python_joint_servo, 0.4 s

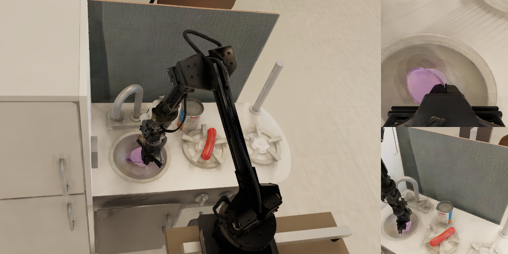R joints 25 49 24 8 15 74, 274 127 1, 4 3 -100, -83 -55 -5, 4. Camera -196 252 768, 58 -26 -77, -17 -97 20
arm.servo_j([0.435, 0.850, 0.426, 0.139, 0.254, 1.288])
arm.gripper.move(0.004)

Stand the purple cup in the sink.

arm.servo_j([0.447, 0.881, 0.412, 0.145, 0.245, 1.286])
arm.gripper.move(0.040)
